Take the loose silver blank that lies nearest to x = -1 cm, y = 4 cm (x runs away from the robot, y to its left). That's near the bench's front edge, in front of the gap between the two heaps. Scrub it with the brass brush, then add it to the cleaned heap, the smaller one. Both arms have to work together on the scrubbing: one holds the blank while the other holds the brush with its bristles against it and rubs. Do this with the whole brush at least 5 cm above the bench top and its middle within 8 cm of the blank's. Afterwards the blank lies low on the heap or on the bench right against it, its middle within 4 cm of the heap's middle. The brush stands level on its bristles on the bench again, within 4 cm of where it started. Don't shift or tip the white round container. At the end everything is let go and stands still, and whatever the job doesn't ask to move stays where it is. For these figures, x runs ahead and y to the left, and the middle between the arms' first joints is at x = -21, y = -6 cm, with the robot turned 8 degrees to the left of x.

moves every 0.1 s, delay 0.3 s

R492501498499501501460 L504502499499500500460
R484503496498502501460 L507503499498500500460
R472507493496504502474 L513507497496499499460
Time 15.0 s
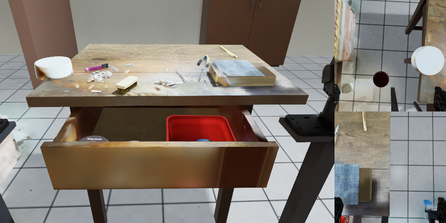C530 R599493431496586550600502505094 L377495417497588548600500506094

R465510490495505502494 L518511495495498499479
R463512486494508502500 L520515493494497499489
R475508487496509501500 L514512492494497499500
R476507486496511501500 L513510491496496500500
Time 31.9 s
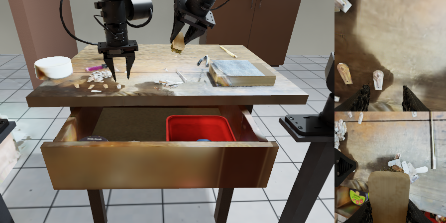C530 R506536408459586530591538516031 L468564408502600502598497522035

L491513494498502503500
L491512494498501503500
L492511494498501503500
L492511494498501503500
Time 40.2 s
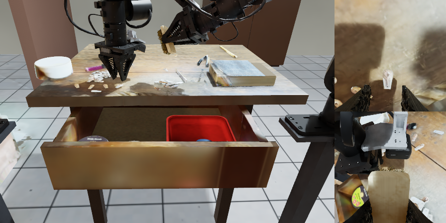C530 R499536409417551525547539579031 L466564408500600500586500449033

L500511501
L499509501
L499508501
L499508501
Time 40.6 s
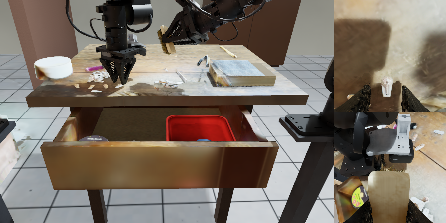C530 R499536409417551525547539579031 L466566408499600499585500448033

L498508501
L499506501
L500503501
L502501501
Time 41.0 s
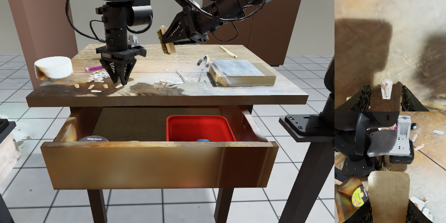C530 R499536409417551525547539579031 L466567408500600500585500448033

hold
hold
hold
hold
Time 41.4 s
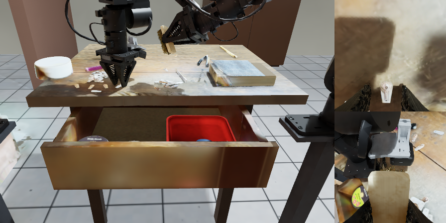C530 R499535409417551525547539579031 L466568408500600500585500447033

L499501499500499500474
L499501499500499500474
L499501499500499500487
L499501498
L498501498
L498501498
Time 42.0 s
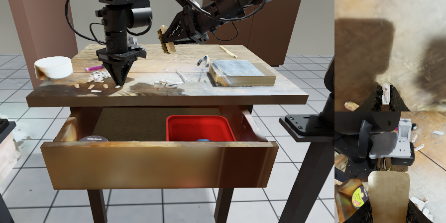C530 R499535409417550525547539579031 L466568409500600501585500447010

L498501498499499501505
L497501498
L498501498
L499501499
R500501500501499501490 L499494499501499499500
R500500500502497501490 L499487499
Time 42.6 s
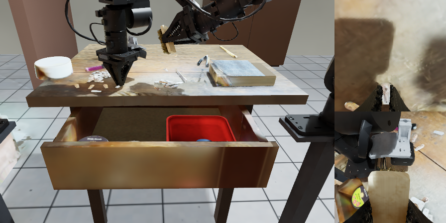C530 R499535409417550525547539579031 L466568409500600501585500447010

R499500500504495503490 L499474499503499496500
R499500499506492505490 L500462500505499494500
R498500498508490506490 L500458500507501491500
R499503497508488506490 L502458501508503489500
R498506494508487505490 L501462501510507485500
R496507494508487505490 L504465504512511481500
R493510493508486505490 L508463507514513477500
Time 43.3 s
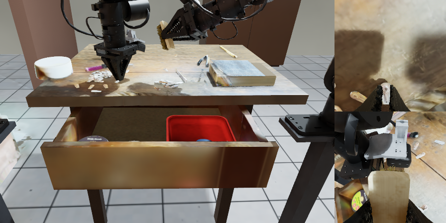C530 R498533411415546525544537582031 L466564409503600503585499447010

R492513494507486504490 L514459511516514474500
R492515494507486503490 L518458513517515472500
R492514494507487504490 L520458513517516472500
R491512494508487505490 L520458514517516471500
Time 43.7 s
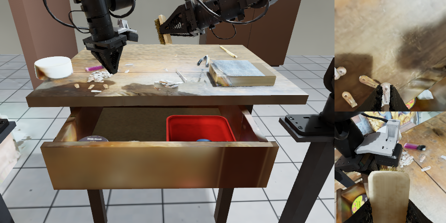C530 R497530411409537520533532589031 L463557407517598510579493439010

R491510495508487505490 L522457514517516471500
R491510495508487505490 L523456513518517470500
R491509495508487505490 L524455513519517470500
R489507496509486506490 L524456512520518470500
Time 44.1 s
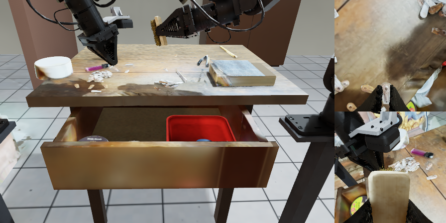C530 R494530411407533515524527593031 L464552408535592517570486430010

R489504496509486506490 L525455512520518469500
R488501497510486507490 L525455512521518469500
R488500497510487508490 L525455511521518468500
R488501497510487508490 L525454510522518468500
